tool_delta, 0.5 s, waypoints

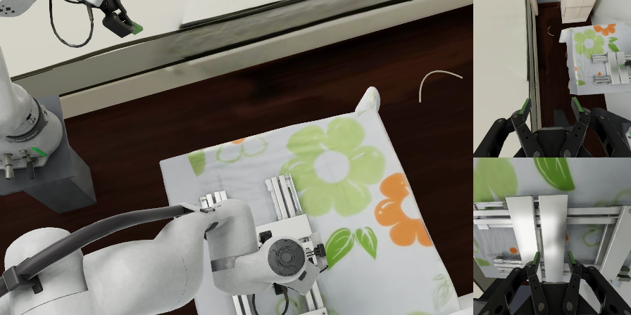R 78 1369 156, -3 100 8, 26 9 -96, 67. L -212 1049 642, 46 88 13, 24 2 -97, 91. Camera 1439, 0 96 29, 100 0 0

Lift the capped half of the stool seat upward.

R498501528499500501499
